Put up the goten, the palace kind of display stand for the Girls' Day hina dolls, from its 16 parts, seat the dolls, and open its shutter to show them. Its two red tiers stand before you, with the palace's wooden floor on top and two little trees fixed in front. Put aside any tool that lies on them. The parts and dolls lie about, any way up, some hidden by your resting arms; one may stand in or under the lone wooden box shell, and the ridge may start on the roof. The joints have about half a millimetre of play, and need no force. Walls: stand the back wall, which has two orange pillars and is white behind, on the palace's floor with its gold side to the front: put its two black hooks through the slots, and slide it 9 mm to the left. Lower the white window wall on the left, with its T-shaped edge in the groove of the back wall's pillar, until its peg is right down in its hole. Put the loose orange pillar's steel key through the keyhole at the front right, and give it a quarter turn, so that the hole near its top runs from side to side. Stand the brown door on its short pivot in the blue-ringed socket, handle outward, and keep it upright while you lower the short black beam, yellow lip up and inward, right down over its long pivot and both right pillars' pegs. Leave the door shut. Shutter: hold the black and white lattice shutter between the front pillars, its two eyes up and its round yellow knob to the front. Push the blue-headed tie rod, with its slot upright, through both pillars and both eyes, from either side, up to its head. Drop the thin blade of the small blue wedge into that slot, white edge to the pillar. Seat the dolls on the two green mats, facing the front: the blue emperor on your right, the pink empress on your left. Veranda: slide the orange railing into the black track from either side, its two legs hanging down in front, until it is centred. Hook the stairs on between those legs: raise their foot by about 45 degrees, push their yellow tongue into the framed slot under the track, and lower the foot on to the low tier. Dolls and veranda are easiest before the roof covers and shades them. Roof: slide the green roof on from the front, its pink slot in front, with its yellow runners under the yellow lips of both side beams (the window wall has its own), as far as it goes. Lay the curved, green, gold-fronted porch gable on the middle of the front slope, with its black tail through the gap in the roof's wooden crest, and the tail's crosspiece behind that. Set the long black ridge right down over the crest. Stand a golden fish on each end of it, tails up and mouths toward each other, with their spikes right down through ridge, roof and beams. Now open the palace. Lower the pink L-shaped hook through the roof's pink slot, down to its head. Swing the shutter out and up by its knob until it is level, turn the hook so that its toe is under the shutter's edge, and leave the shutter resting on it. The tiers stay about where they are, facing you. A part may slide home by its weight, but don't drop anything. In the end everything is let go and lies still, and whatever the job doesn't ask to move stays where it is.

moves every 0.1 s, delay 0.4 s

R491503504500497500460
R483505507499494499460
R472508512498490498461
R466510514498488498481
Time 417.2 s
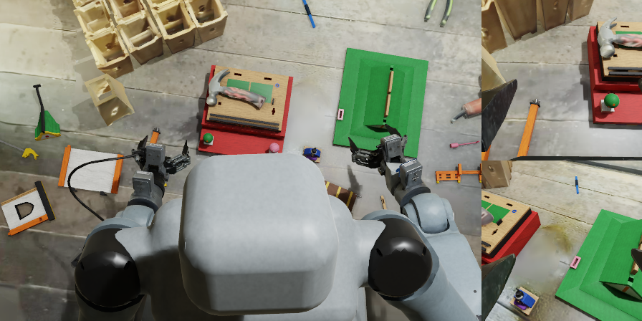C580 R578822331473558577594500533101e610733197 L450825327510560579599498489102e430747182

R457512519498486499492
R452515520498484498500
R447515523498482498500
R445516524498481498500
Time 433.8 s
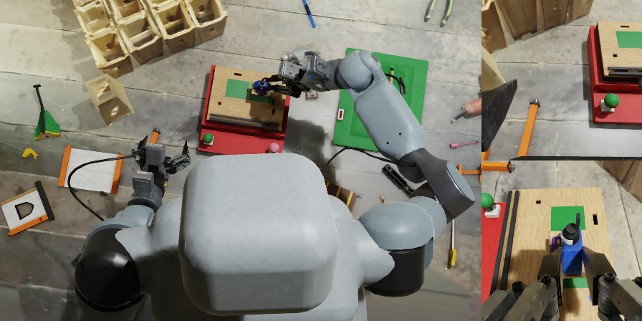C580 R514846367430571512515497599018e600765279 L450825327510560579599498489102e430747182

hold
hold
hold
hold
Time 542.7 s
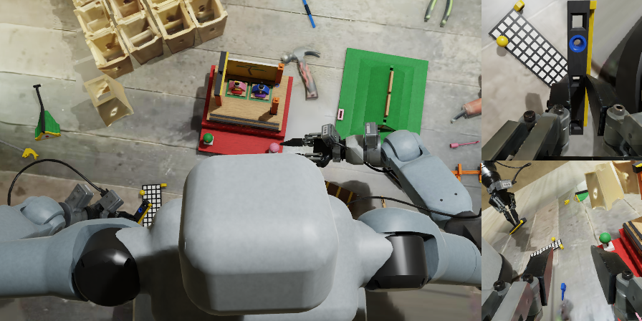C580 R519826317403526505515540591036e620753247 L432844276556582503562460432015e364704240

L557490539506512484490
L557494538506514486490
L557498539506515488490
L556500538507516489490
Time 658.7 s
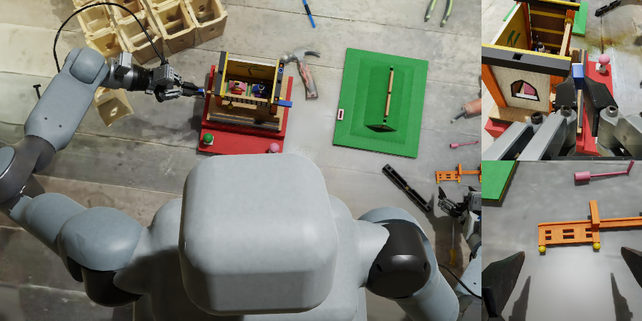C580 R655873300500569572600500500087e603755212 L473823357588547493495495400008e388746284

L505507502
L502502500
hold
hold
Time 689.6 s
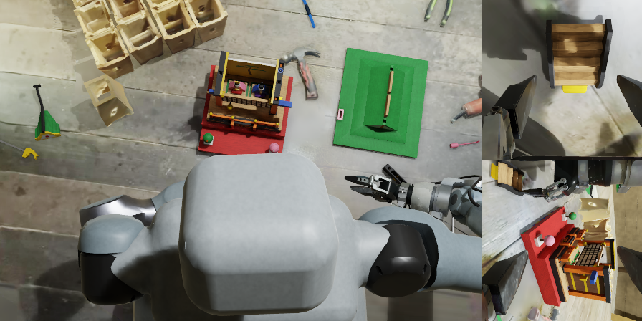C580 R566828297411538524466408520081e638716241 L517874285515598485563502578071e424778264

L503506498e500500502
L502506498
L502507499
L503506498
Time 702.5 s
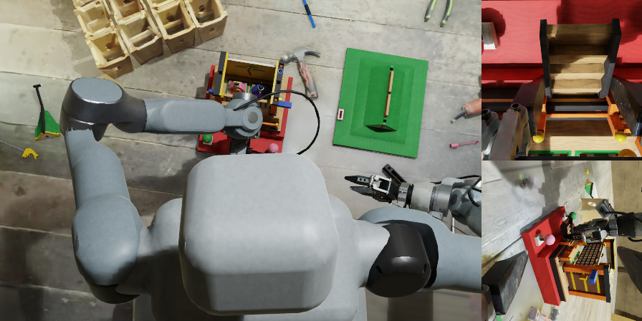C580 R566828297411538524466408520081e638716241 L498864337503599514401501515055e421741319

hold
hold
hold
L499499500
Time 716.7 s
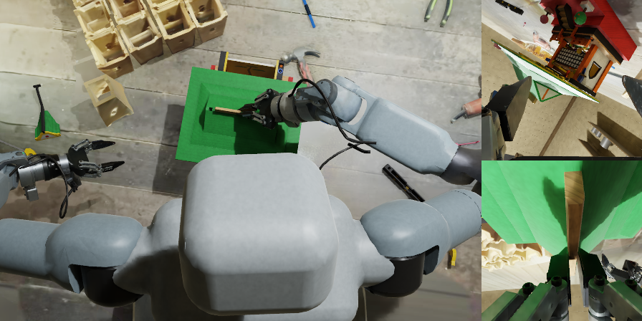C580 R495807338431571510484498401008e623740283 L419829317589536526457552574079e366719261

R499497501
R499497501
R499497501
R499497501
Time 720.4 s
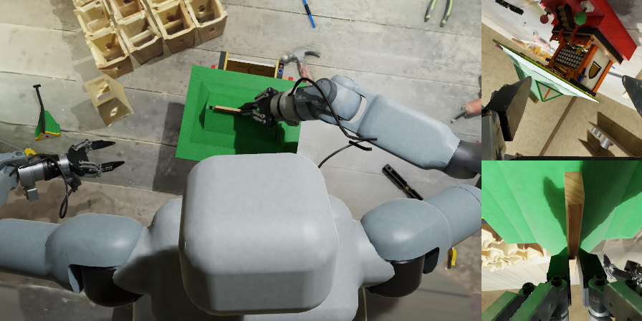C580 R495808339431572511484499401008e624737285 L419829317589536526457552574079e366719261

R501500506
R500500506
R500500507
R501500507e499495507
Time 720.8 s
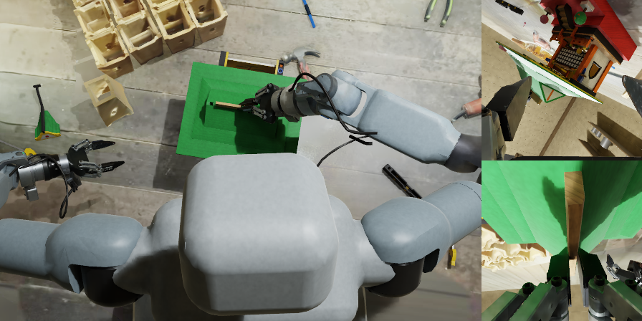C580 R496808342431572510484499401008e624735288 L419829317589536526457552574079e366719261

R500499507e499494508
R502500508
R501500507
R500500506
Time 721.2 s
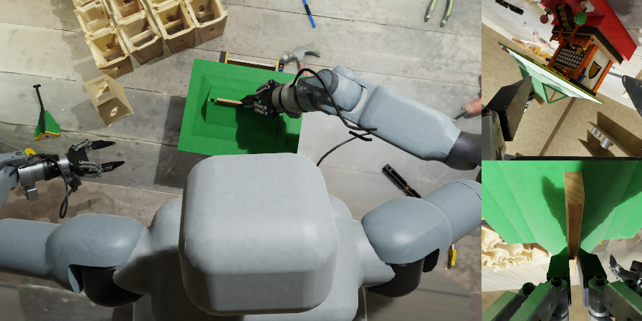C580 R495808344431572510484498401008e623735289 L419829317589536526457552574079e366719261

R500500506
R501500506
R500500506e499495507
R500499507e499494508
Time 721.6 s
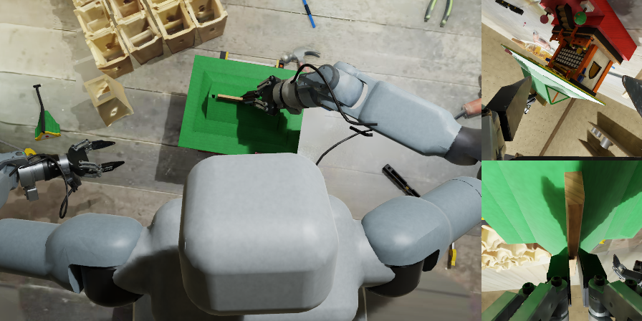C580 R496808346431572510484499401008e623733291 L419829317589536526457552574079e366719261

R501500507
R501500507
R500500507
R500499507
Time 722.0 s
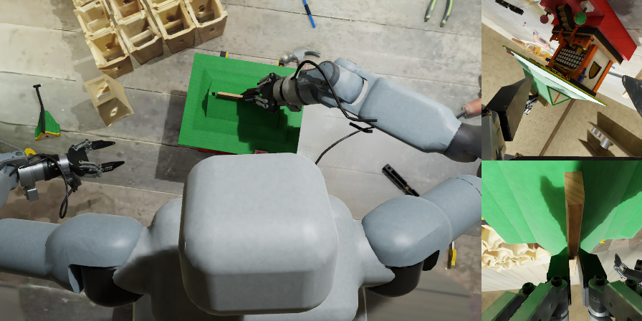C580 R496808348431572510484498401008e623733292 L419829317589536526457552574079e366719261

R500499504
hold
hold
hold
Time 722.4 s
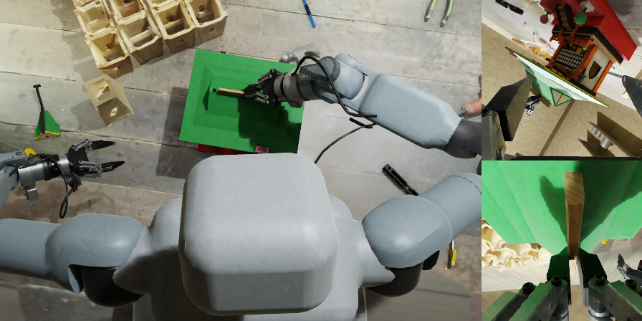C580 R497808350431572510484499401008e623732293 L419829317589536526457552574079e366719261

hold
R500500504500500500514
R500500507500500500505
R501500508
R503503507
R504504508
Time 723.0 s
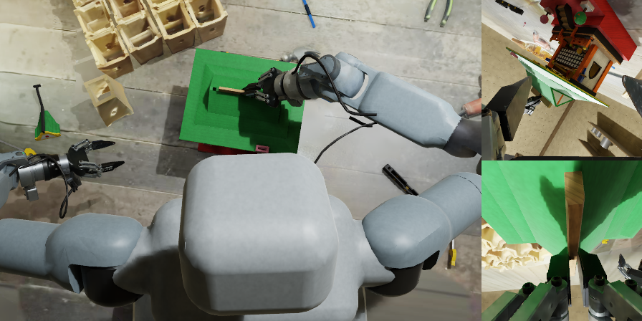C580 R497808351431572510484498401009e622732294 L419829317589536526457552574079e366719261

R504504509
R505504509
R505504509
R505504509e499494506
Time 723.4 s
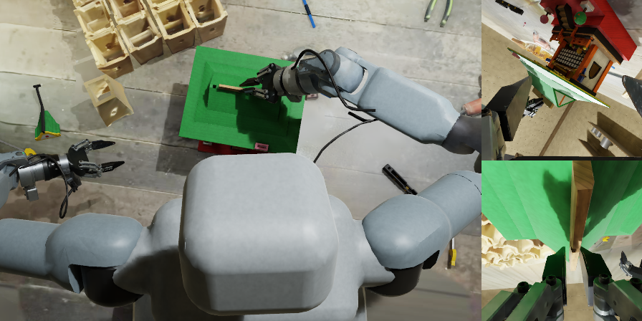C580 R496807354430571510484498401013e621732295 L419829317589536526457552574079e366719261

R504504509e499494507
R505504509
R505505507
R504505507
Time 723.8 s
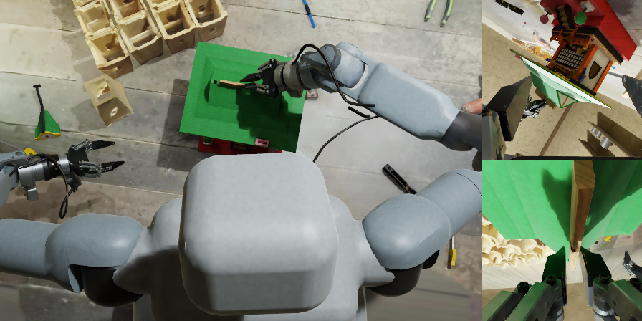C580 R497806357430571510484498401013e621731297 L419829317589536526457552574079e366719261

R504506507
R505505508
R505505508
R505505508
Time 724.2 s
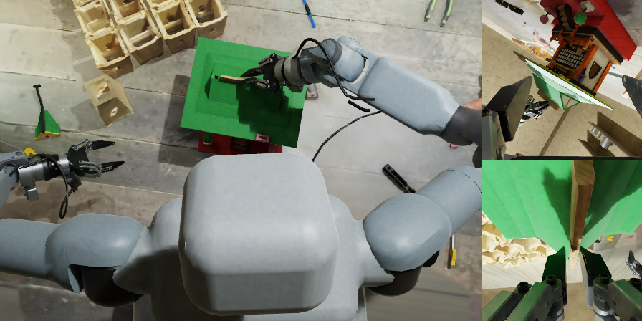C580 R497806359430571510484499401013e620730299 L419829317589536526457552574079e366719261

R505505508
R505505508
R505505508
R505505508
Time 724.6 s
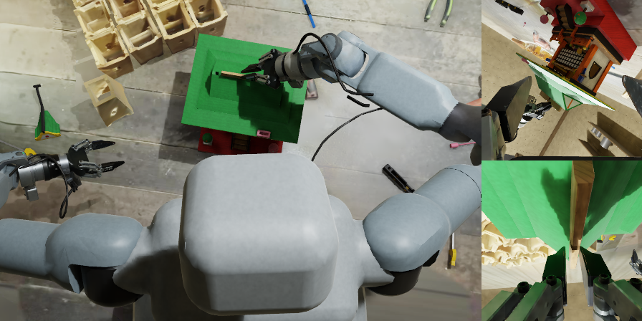C580 R497806362430571510484498401013e619730300 L419829317589536526457552574079e366719261

R505505508
R505505508
R505505509
R505506509e498496506
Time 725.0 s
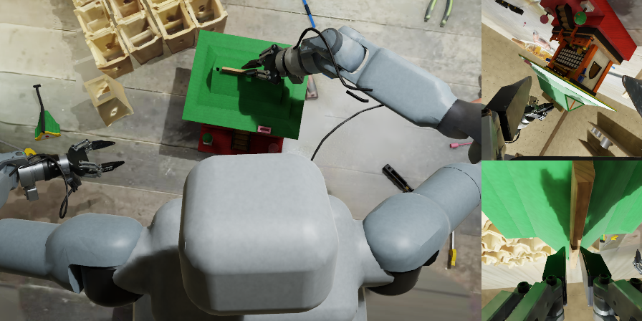C580 R498806365430571510484498401013e618730301 L419829317589536526457552574079e366719261

R505506508e498495505
R506506508
R506506508
R506506508
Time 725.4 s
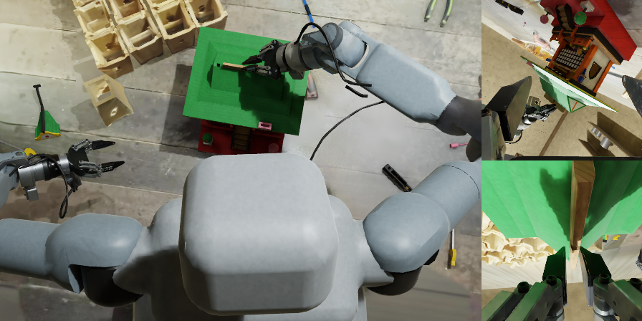C580 R498806368430571510484498401013e617730303 L419829317589536526457552574079e366719261

R505506507
R505505504
R505505503
R505505502
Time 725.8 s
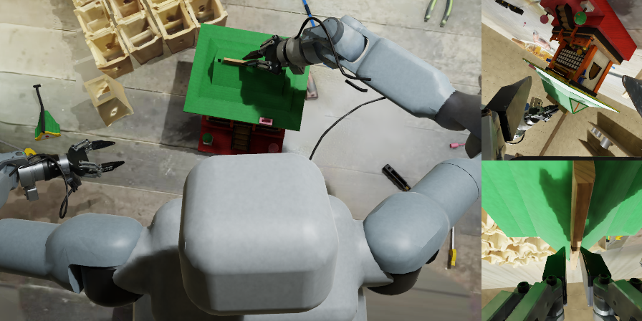C580 R498806371430571510484499401013e616729304 L419829317589536526457552574079e366719261

R505505502
R505505502
R505505502
R500500500500500500500
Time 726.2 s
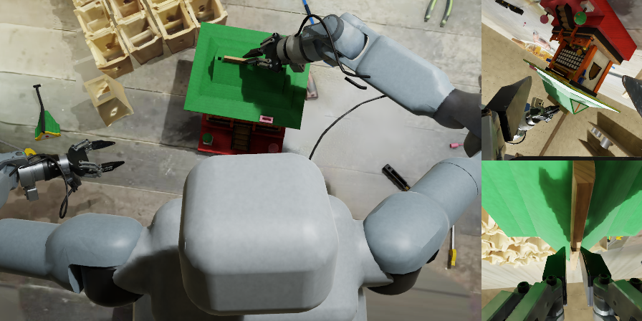C580 R498807372430571510485498401013e616729305 L419829317589536526457552574079e366719261

R500500500
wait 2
R500500497500500500508
R499499495500500500508
R499499492500500500505
R499499490
R499499492
R499500494
R499501495
R500502496
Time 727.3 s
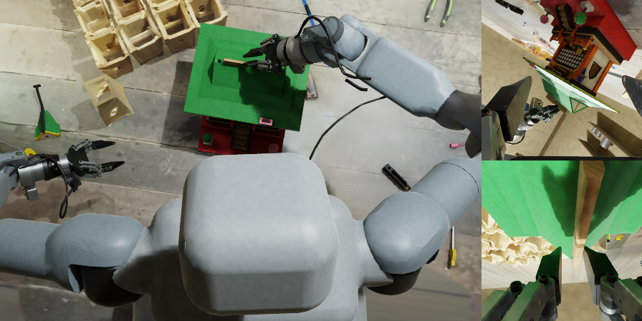C580 R498806370430571510484499401020e617729304 L419829317589536526457552574079e366719261

R500502496
R500502496
R500502496
R500502496
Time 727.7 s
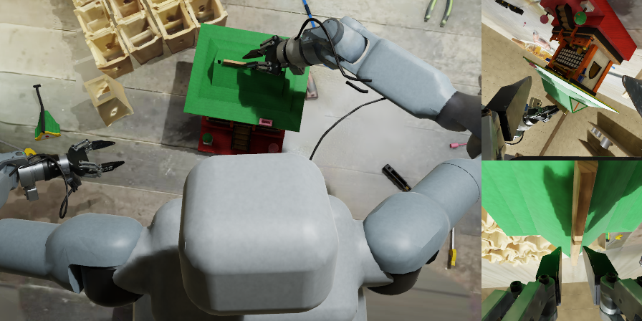C580 R498806370430571510484499401020e617729304 L419829317589536526457552574079e366719261

R499501497
R500501498
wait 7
R505492498 L491504505499496503460
R510485497499501501500 L482508509497492506460
R517478498499501502540 L472513513494488509460
R519475497499501502540 L467516516493486511471
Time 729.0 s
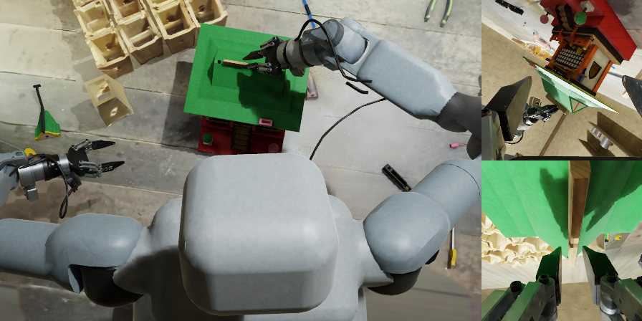C580 R498806369430571510484499401020e618728303 L419829317589536526457552574079e366718260

R529485494497503505540 L458518520492483513483
R536496489495503508531 L452521523491480515492
R549509485492505509519 L449522525490479516500
R553512484491506510509 L449522525490479516500
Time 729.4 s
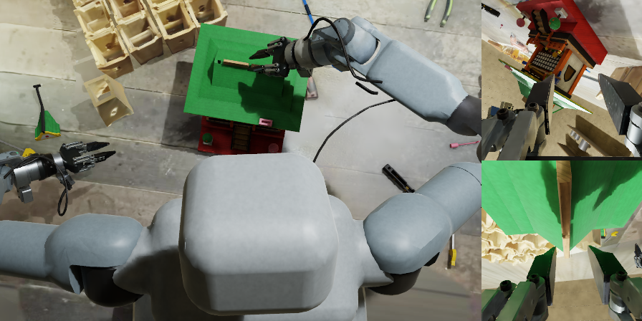C580 R505800367429570509483496402050e623725298 L408834323579549537440550562030e365715258

R558514484491506510500 L448522527491478516500
R559515483490506511500 L448521528491478517500
R560515484490507510500 L449521528491478517500
R560517484490507510500 L451521530491478516500
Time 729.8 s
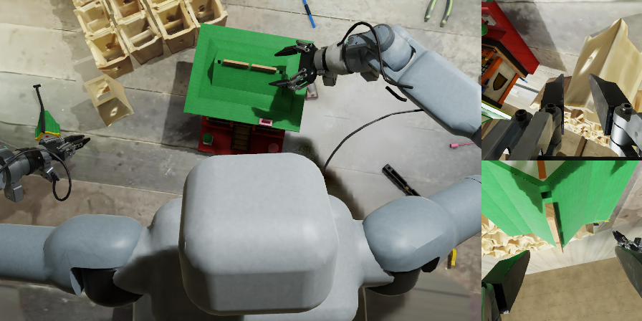C580 R524800359419558506479481404080e631720286 L383846334547574549412537528023e364710257

R554515485492506509500 L455521527491480514500e506523512
R550516486492506507500 L455518527492482514500e508527515
R541512489493505506500 L466522522496487510500
R535511491495504505500e499509493 L479526520498493505500
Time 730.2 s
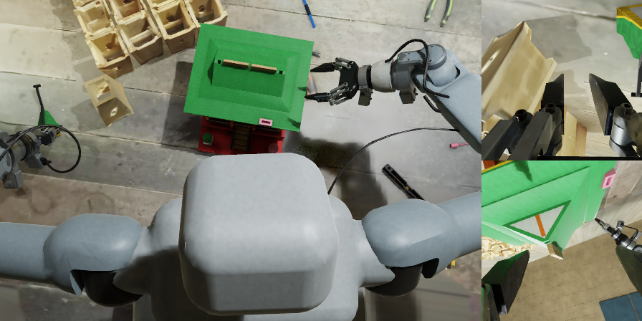C580 R543803353411545506477467409080e635718277 L364855342514587547402518497023e365713259

R526508494497502504500e499509495 L484523513498495503500
R519506497497502503500 L485516510499496503500
R509503500 L490507505500498502500
R504502501 L496502502
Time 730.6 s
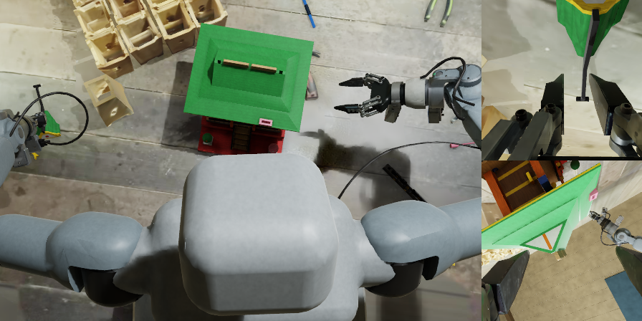C580 R560807346407536507476455414080e636719274 L351865352494591540403503478023e368723266

L498500501
hold
hold
hold
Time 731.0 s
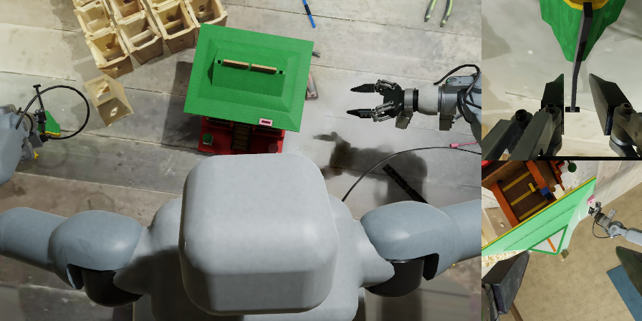C580 R564808346406535508476453415080e636721273 L348868354491591540403501475023e371728270

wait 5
L500502501
L499505502501501501500
L499507502502502501500
L498508500
L497509499501501501500
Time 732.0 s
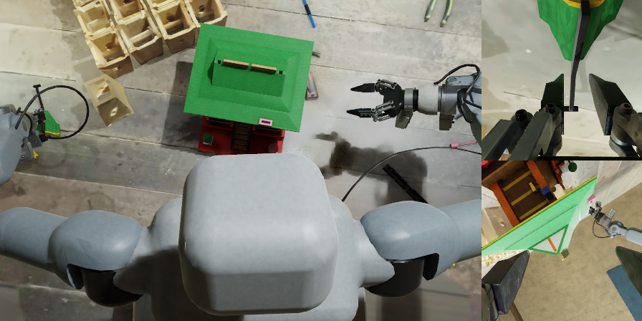C580 R564808346406534508476453415080e636721273 L347868354491591540403501475023e371728270

L497508500502502501500
L498509499
L497508499
L498506500
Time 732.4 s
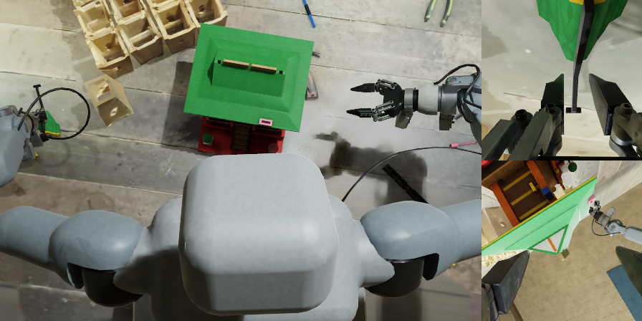C580 R564808346406534508476453415080e636721273 L347871356491590543403501477023e373731271

L498506500
L498507500
L498506500
L498506500
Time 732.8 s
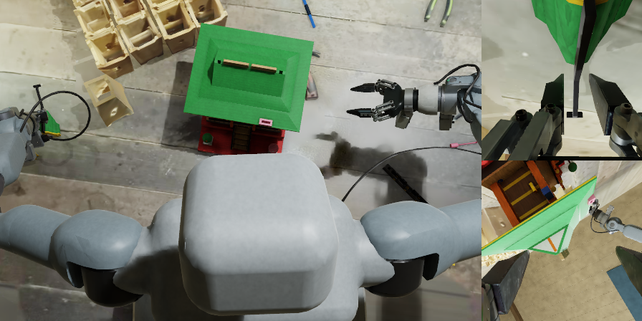C580 R564808346406534508476453415080e636721273 L347873357491589544402501479023e374733272

L497507500
L499506501
L498503499499500500477
L498501498499500500477
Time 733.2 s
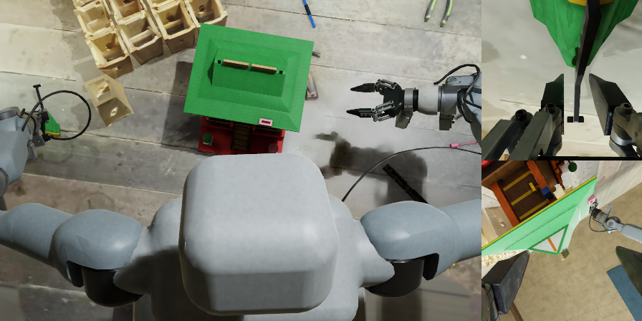C580 R564808346406534508476453415080e636721273 L346876358491589544402501479023e376736274

L499500498500500500486
L500501499500500500495
L500501498500500500495
L500501498500500500495
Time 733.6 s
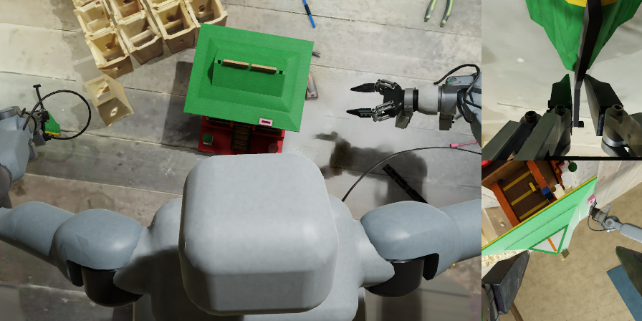C580 R564808346406534508476453415080e636721273 L346877358491589544402501479006e377737275

hold
hold
hold
hold
